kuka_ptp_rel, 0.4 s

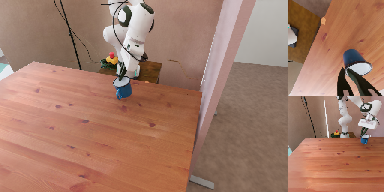R joints 33 -23 -2 -146 -32 120 -24, 397 125 110, 20 -36 -91, 87 49 0, 9. Camera 1055 422 567, -75 -20 -63, -25 97 0

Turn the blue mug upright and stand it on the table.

PTP_REL {A1 -0.88, A2 0.95, A3 2.79, A4 -1.15, A5 -5.19, A6 -0.95, A7 5.15}
GRIP(0.0)
